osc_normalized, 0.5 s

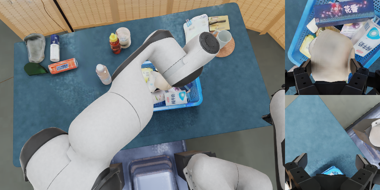R 213 -441 369, 0 0 -100, -76 65 -1, 85. L 428 -137 243, 10 20 -97, -86 -48 -19, 65. Camera 152 25 1044, 25 -4 -97, -16 -99 0

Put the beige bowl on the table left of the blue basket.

[0.000, 0.000, 0.000, 0.000, 0.000, 0.000, -1.00, 0.022, 0.431, 0.085, -0.129, 0.239, -0.042, 0.02]
